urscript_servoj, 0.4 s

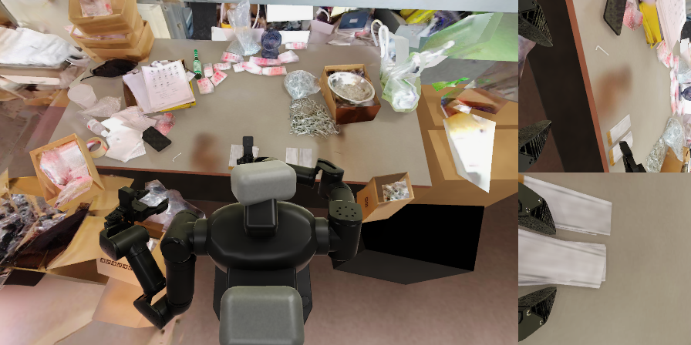R joints -56 -13 83 -88 -104 10 -75, 505 55 11, 59 0 -81, -1 -100 0, 69. L joints 33 8 60 -140 2 45 -77, 268 436 142, 75 -34 -58, -40 -92 2, 92. Camera -192 -2 1231, 46 1 -89, -1 -100 -1
servoj([-0.9834, -0.2350, 1.4499, -1.5332, -1.8092, 0.1736, -1.3168]) # right
rq_move(63) # right
servoj([0.5725, 0.1321, 1.0421, -2.4430, 0.0264, 0.7861, -1.3474]) # left
rq_move(0) # left

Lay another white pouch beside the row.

servoj([-0.9851, -0.2397, 1.4499, -1.5372, -1.8102, 0.1808, -1.3091]) # right
rq_move(88) # right
